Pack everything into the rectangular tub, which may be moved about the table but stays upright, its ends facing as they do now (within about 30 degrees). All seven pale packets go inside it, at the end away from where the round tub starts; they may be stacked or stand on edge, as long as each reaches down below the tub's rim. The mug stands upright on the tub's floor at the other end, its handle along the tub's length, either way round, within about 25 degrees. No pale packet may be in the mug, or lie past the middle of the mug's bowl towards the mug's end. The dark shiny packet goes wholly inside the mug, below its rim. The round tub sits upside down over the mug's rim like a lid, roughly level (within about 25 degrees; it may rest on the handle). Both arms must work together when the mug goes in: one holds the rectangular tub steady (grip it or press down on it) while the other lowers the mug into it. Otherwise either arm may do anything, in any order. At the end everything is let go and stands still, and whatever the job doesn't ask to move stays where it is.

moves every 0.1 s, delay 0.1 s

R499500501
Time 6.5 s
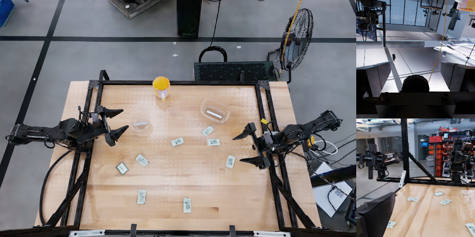C566 R554701308402495480480501598080 L445703342592494538464515592080

R498501503501502497500
R496503506502504494500
R494503510503505491500
R491505514504506488500
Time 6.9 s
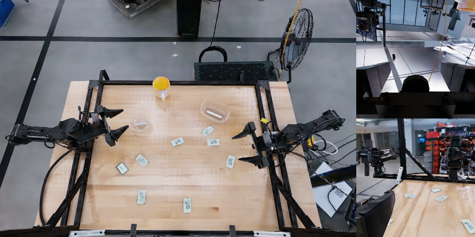C566 R553701310401501484484500599080 L445703342592494538464515592080

R490506516504507485500
R489507518504509483500
R487510521504510480500
R486511524503511479500
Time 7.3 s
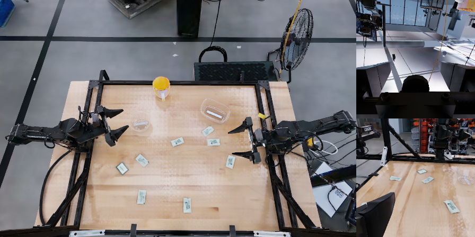C566 R549704316403523495494496600080 L445703342592494538464515592080

R486513528501512477500
R486516529499512476500
R487517532498512476500
R488520533497513476500
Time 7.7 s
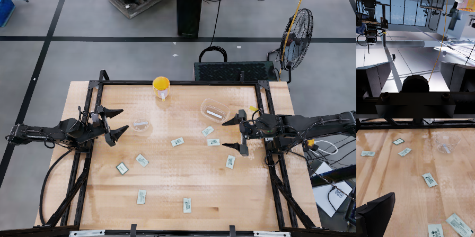C566 R543710328416553510509495599080 L445703342592494538464515592080

R489522535496513476500
R491522535494512477500
R494523536493513477500
R497525534492512479500
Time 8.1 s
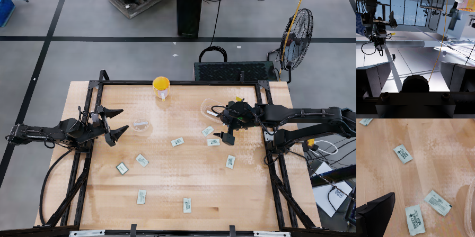C566 R539719342441578519525496597080 L445703342592494538464515592080

R499524532492512481500
R501523530492511483500
R502521526492510485500
R504520522492509487500
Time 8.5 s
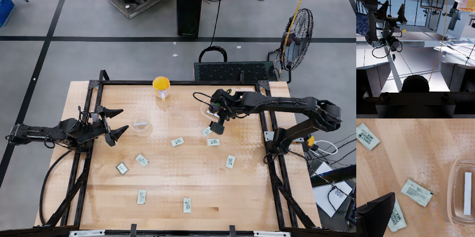C566 R539728354466593517539497592080 L445703342592494538464515592080

R504516518494507490500
R503512513495505493500
R502507508497503496500
R501503503
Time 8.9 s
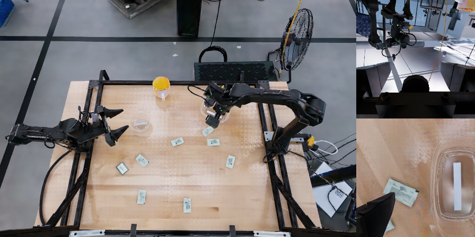C566 R540734361480597512547499588080 L445703342592494538464515592080

hold
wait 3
L500500500
L502502498501501503500
L504504496503502507500
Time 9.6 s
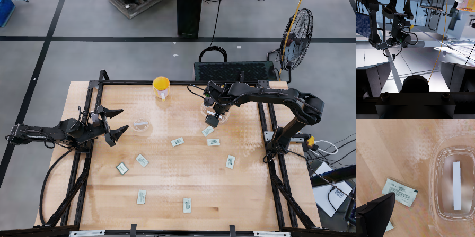C566 R540735361481597511548499588080 L446703342593494537464514592080

L506505494504504511500
L508507492505505514500
L510509490506506517500
L511512488508507520500
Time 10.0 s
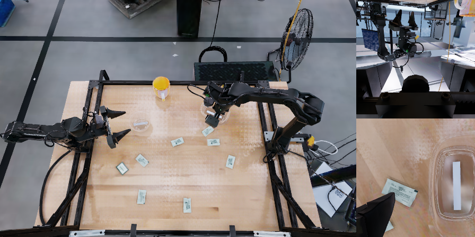C566 R540735361481598511548499588080 L448706339594508532468503595080

L511515487508508522500
L512517485508510524500
L512519484508510525500
L511521483508511526500
